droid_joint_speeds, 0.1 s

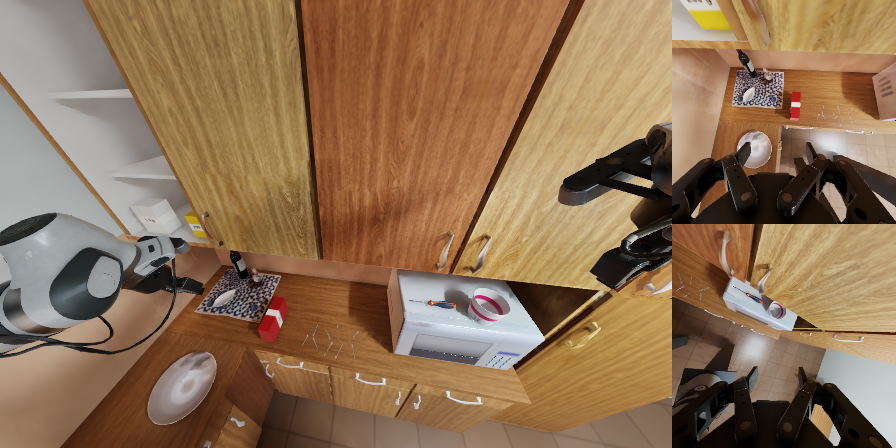R joints -2 -59 -5 -146 -28 98 -20, 278 -454 834, 17 -41 -89, 23 -87 44, 69. L joints 2 -26 23 -162 1 157 28, 412 453 588, 37 -2 -93, -9 -100 -2, 89. Camera 71 -9 1068, 82 3 -57, 2 -100 -2

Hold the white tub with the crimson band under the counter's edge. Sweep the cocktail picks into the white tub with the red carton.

[0.02, 0.67, -0.31, -0.02, -0.44, 0.35, -0.46, 0.34, -0.77, 0.96, 0.37, 0.18, -0.73, 0.58, 0.39, 0.00]
